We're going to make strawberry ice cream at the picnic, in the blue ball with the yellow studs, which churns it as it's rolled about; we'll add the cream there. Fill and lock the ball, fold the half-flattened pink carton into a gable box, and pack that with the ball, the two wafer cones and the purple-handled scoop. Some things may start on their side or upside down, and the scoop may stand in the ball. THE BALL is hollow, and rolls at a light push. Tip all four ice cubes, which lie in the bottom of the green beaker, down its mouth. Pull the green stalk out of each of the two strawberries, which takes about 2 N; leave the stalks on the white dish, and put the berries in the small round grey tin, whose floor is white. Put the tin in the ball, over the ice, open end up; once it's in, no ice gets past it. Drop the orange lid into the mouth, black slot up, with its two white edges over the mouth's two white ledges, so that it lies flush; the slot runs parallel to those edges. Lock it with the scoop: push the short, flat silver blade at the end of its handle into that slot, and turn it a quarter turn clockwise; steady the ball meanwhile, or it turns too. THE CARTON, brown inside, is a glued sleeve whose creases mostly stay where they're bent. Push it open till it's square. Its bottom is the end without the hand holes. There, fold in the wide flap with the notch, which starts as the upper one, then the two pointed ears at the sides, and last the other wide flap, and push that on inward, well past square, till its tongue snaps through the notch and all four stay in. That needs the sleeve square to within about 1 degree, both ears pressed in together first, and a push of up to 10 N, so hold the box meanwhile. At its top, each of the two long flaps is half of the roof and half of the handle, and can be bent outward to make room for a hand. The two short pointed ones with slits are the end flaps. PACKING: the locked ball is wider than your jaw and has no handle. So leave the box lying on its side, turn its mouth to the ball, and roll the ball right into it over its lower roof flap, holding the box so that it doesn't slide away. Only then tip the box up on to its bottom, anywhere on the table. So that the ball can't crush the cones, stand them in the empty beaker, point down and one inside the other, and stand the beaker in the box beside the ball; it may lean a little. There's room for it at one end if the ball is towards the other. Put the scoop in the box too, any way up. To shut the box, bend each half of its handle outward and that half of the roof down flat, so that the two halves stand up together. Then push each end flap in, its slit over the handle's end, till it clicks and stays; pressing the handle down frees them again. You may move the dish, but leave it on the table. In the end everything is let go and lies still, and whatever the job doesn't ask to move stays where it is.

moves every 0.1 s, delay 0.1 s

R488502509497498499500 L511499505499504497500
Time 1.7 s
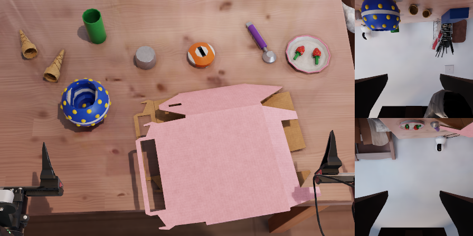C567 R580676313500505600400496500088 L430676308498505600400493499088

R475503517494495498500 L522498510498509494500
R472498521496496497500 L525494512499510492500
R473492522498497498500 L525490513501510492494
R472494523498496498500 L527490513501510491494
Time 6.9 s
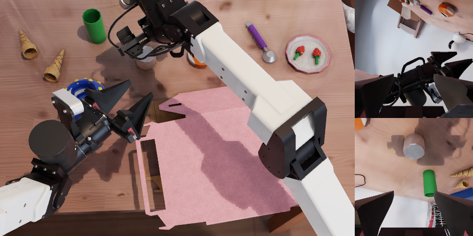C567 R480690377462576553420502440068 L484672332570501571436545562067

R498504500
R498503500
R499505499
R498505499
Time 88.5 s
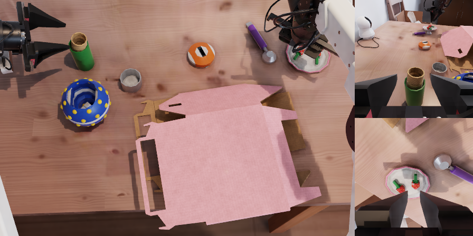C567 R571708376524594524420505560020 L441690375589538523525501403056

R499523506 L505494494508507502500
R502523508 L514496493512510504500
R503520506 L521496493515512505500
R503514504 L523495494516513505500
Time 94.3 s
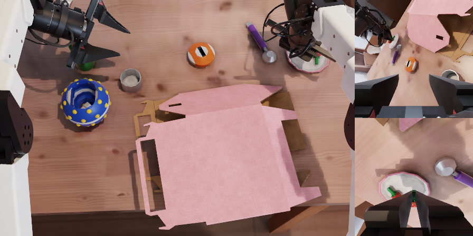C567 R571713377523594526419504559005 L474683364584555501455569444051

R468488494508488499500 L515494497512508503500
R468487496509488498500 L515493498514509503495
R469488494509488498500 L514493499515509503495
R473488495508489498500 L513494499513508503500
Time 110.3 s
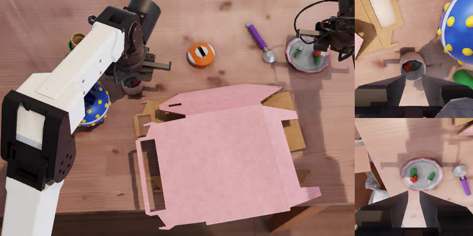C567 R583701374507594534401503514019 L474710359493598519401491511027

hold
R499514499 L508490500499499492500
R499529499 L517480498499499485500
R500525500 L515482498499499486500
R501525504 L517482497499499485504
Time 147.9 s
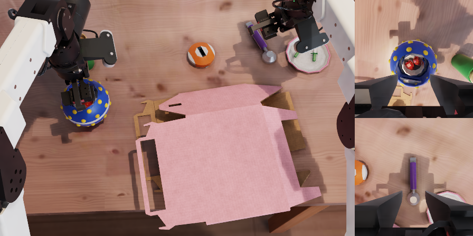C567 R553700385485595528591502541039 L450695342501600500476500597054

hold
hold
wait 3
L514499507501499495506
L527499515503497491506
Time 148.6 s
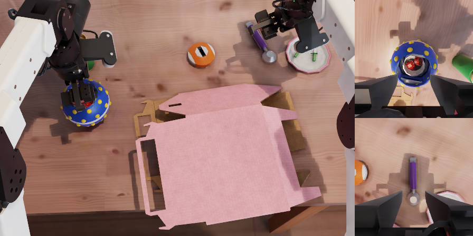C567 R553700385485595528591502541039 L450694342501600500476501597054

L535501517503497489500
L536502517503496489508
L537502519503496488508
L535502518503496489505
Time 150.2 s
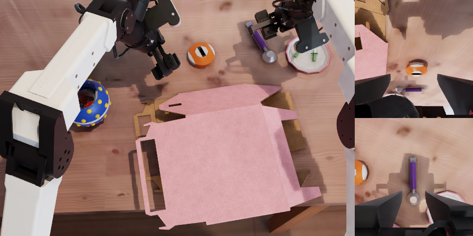C567 R553700385485595528591502541039 L496699367545587521459500591079

L520514511503498494500
L516511510503499494500
L515510510502499495500
L515512509502499495500
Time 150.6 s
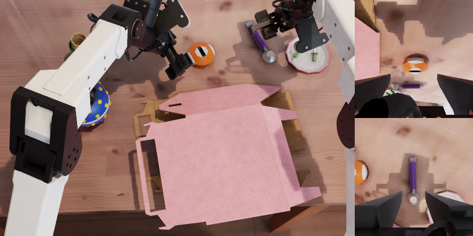C567 R553700385485595528591502541039 L503705372552582525456500590079

L514510506501499496500
L511507507502499496500
L509508506502499497500
L509507505502499497500
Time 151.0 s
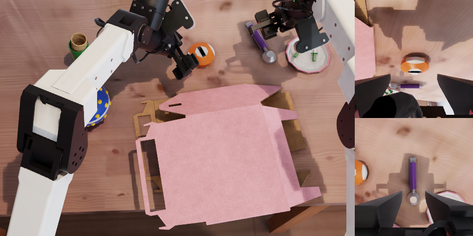C567 R553700385485595528591502541039 L507708374554580527454501589079

L509507504501500497500
L509507505501500497500
L508507505
L506504504
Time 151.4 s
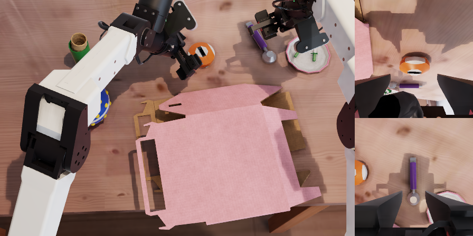C567 R553700385485595528591502541039 L509710375556578528454501589079

L504502502
L503502502
L503502502
L503502502
L503502501
L503502502
L503502502
L502502501
L502502501
L503502501
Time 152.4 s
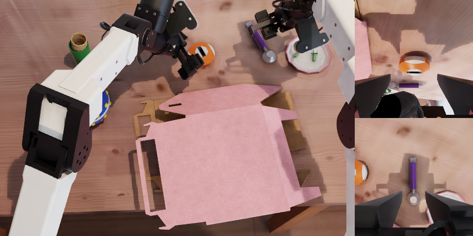C567 R553700385485595528591502541039 L510711375556578528454501589079

L503501502
L503501502
L502502501
L502503501
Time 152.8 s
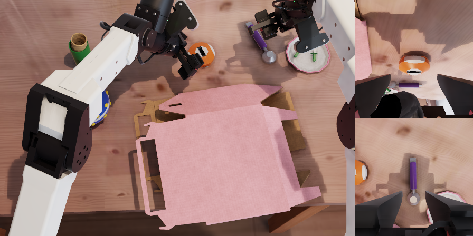C567 R553700385485595528591502541039 L510710375556578529454501589079

L502503501
L503502501
L502502501
L503502501
L503501502
L503501502
L502501502
L502503501
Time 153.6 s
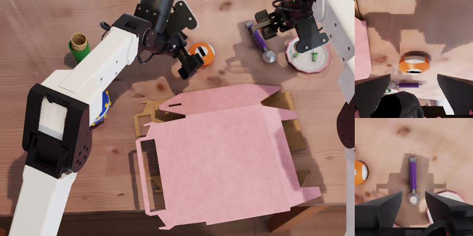C567 R553700385485595528591502541039 L510710375556578529454501589079

L502503501
L502503501
L508511504
L514519507
L516521507
L514518507
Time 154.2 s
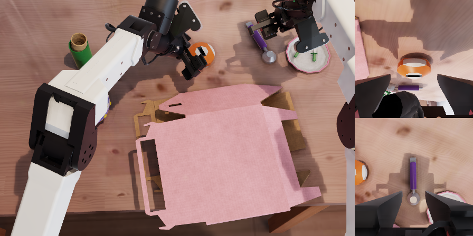C567 R553700385485595528591502541039 L513715377557577528454501589079

L509511506
L505509504
L502505503501499500492
L501503503501499500492
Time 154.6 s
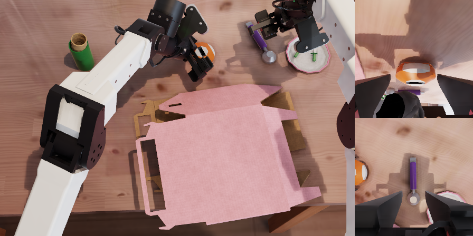C567 R553700385485595528591502541039 L516718378557577528454502589078

L501502503501499500484
L501502503501500500484
L500502502501500500484
L500503501501500500484
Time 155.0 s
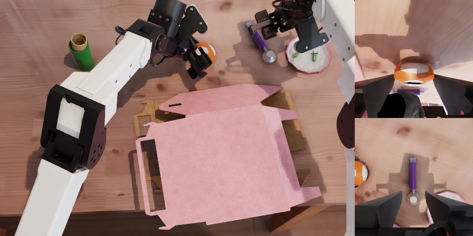C567 R553700385485595528591502541039 L516718378557577528454502589064

L500503501501500500492
L500503501500500501492
L499496501500499501492
L499488501
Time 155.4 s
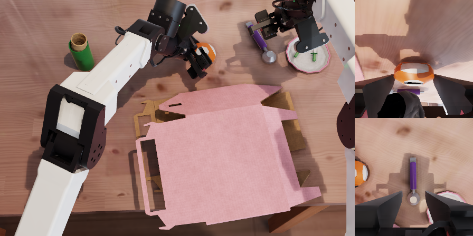C567 R553700385485595528591502541039 L516718378558577528454502589064

L500482502
L501476502
L501482502
L501491501
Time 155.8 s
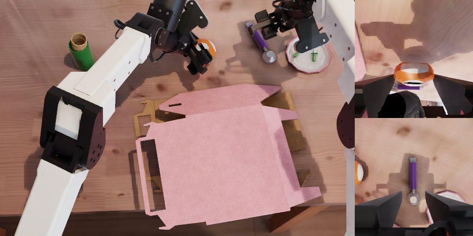C567 R553700385485595528591502541039 L516713378557577528454502589064

L501497501
L501498502
L501497502
L501497502
L501498502
L501497502
L501497502
L501498503
L501497502
L501497502
L501498502
L501498503
L501498502
L501498502
L501498502
L501497502
L501497502
L501497502
L501497502
L501498502
L501497502
L500497502
L500498502
L487483495501503500490
L474468488501505500490
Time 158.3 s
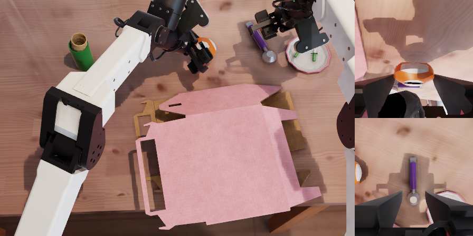C567 R553700385485595528591502541039 L515712378556578528454502589064

L466456485502507499490
L465456484502508499490
L466462480500509499490
L466464478499509499490
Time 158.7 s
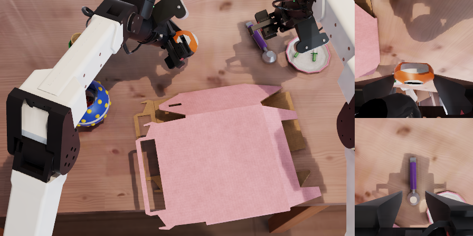C567 R553700385485595528591502541039 L503697372558577525460501591064

L467474478499508499490
L467485478500508500490
L472493481500508500490
L472496482500508499490
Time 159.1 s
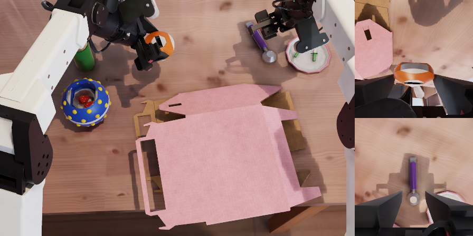C567 R553700385485595528591502541039 L490688365560577520467501594064

L470497481500508498490
L469498481500508499490
L469499481500508499490
L470501479500509498490
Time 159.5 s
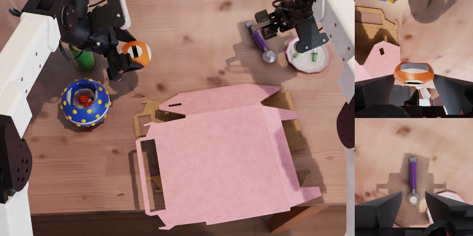C567 R553700385485595528591502541039 L480687359561577516473502596064

L471502480500508498490
L470504480501508498490
L471505480501508498490
L473505481500508498490
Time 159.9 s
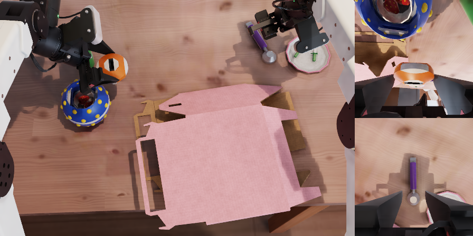C567 R553700385485595528591502541039 L466689351563577510482501598064

L484502487500506498490
L488501488500505498490
L489501488500505498490
L487502489499504498490
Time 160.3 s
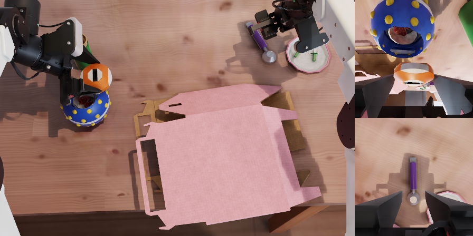C567 R553700385485595528591502541039 L459691348563577507488501599064

L489501490499503498490
L493500491499503498490
L495500492499503498490
L495499493500502498490
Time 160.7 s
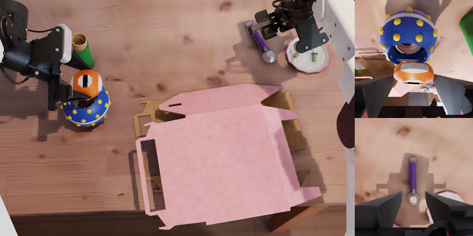C567 R553700385485595528591502541039 L454693345563577505491501600064

L495500493499502498490
L495499493499502498490
L496499493499502498490
L499499495
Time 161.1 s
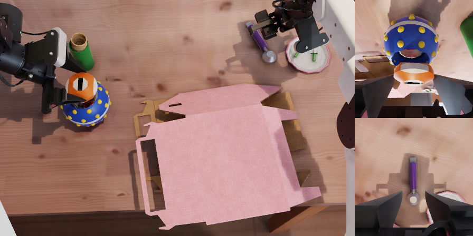C567 R553700385485595528591502541039 L452693343563577503494500600064

L501499496
L502498496
L502498496
L502498497
L502498497
L502498497
L502498497
L502498497
L502498497
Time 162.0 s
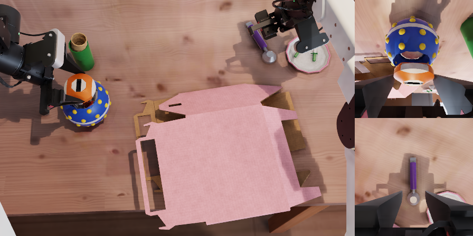C567 R553700385485595528591502541039 L451693343563577503495501600064

L502498498
L501499499
hold
hold
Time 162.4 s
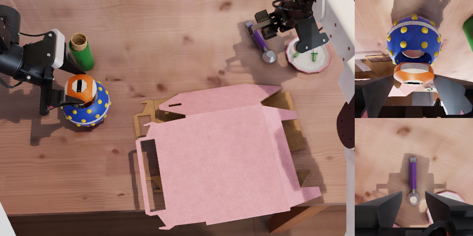C567 R553700385485595528591502541039 L452693342564577502495501600064

L499501500506499499490
L498502500513499500490
L498504503511499500490
L499507506507499500490
L500508502
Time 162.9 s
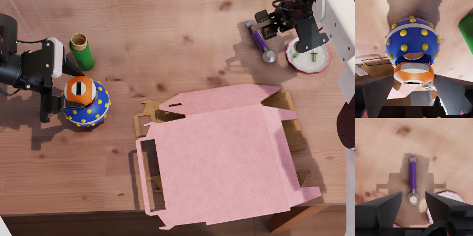C567 R553700385485595528591502541039 L451694341564576510494492600064

L500504499
L500500498
L500498498
L500501500492500500490
